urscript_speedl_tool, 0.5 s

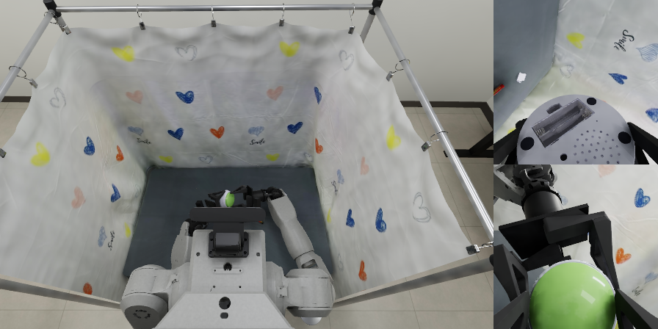R -46 1181 519, -95 -20 -25, -6 -66 75, 67. L -80 1191 524, 63 28 73, -23 -83 51, 85. Camera 1385, 1 86 52, 100 -2 0

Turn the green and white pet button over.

speedl(in_tool([-0.001, 0.000, -0.001, 0.01, -0.01, -0.02]), a=5) # right
rq_move(22) # right
speedl(in_tool([0.002, -0.002, 0.002, 0.00, 0.00, 0.00]), a=5) # left
rq_move(128) # left
